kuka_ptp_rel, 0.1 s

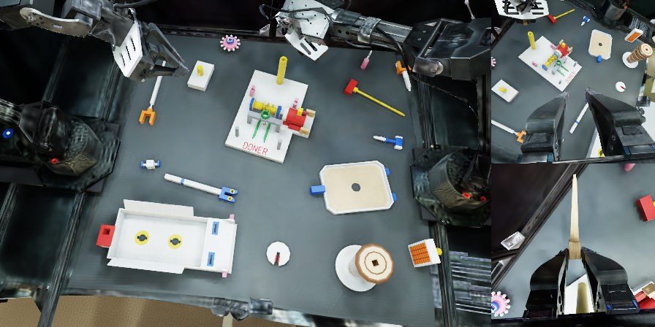R joints -31 34 -19 -28 80 117, 328 -86 84, 37 -29 -88, -74 -66 -9, 15. L joints 6 -36 25 8 55 -28, 55 161 328, 18 -70 -69, -88 -43 21, 20. Camera -305 21 802, 38 2 -93, 9 -100 1

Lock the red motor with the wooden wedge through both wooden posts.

R: PTP_REL {A1 1.20, A2 -0.57, A3 0.66, A4 -1.94, A5 -0.42, A6 -0.70}
R: GRIP(0.0)
L: PTP_REL {A1 1.16, A2 0.75, A3 -1.99, A4 -0.77, A5 -0.34, A6 0.26}
L: GRIP(19.7)
